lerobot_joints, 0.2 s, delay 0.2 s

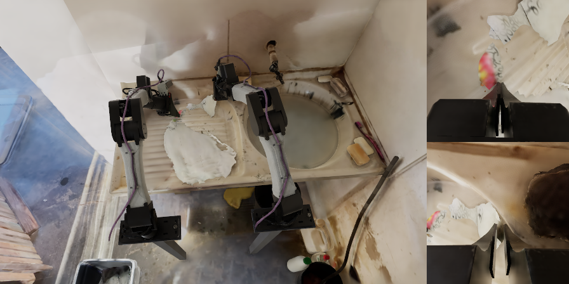R joints 15 142 104 -5 -10 12, 583 -44 -2, 66 34 -67, 22 -94 -26, 10. L joints 3 148 110 -31 45 13, 519 139 -34, 29 -70 -65, -44 -70 56, 0. Camera -184 13 894, 50 -3 -86, -8 -100 -2
{"right_j1.pos": 14.5, "right_j2.pos": 141.6, "right_j3.pos": 104.0, "right_j4.pos": -5.1, "right_j5.pos": -9.6, "right_j6.pos": 11.5, "right_grip.pos": 11, "left_j1.pos": 2.8, "left_j2.pos": 147.6, "left_j3.pos": 109.6, "left_j4.pos": -30.5, "left_j5.pos": 45.4, "left_j6.pos": 13.5, "left_grip.pos": 0}

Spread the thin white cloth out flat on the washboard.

{"right_j1.pos": 16.4, "right_j2.pos": 141.0, "right_j3.pos": 103.4, "right_j4.pos": -5.0, "right_j5.pos": -9.1, "right_j6.pos": 8.9, "right_grip.pos": 0, "left_j1.pos": 3.4, "left_j2.pos": 147.4, "left_j3.pos": 109.2, "left_j4.pos": -30.1, "left_j5.pos": 42.9, "left_j6.pos": 13.0, "left_grip.pos": 0}
